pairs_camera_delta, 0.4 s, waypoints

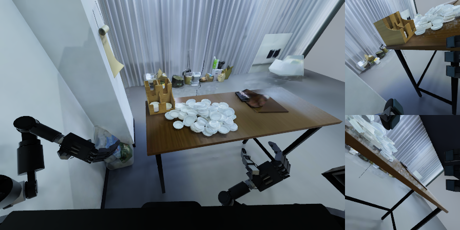R 456 207 664, -1 -34 94, -100 0 -1, 114, tips -112 -40 144, -161 -173 131, -137 -196 130, -110 -215 123. L -447 162 699, -3 -35 94, 100 -3 2, 114, tips -112 41 144, -162 175 129, -136 197 130, -109 216 121. Base. Camera 685, 0 -74 -67

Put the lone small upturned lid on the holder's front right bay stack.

R: position x=+0 y=+0 z=+0 rotation rx=+0.0 ry=+0.0 rz=+0.1 index index_x=+0 index_y=+0 index_z=+0 middle middle_x=+1 middle_y=+1 middle_z=+0 | L: position x=+0 y=+0 z=+0 rotation rx=+0.0 ry=+0.1 rz=+0.1 middle middle_x=+0 middle_y=+0 middle_z=+0 | base forward=+10 left=+4 turn_left=-2.3
